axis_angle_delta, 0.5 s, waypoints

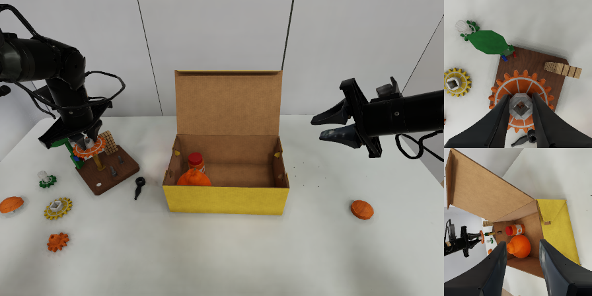R 385 -215 197, 50 66 -55, -19 -54 -82, 35. L 446 313 121, 17 24 -95, 86 -52 2, 23. Camera 15 -16 491, 73 1 -68, -1 -100 -2

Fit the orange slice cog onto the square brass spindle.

right position: 0.0 0.0 0.0; rotation: -0.86 0.50 0.11 0.1; gripper: 3.4
left position: 0.8 0.2 -2.4; rotation: -0.64 0.71 0.30 1.6; gripper: 0.0
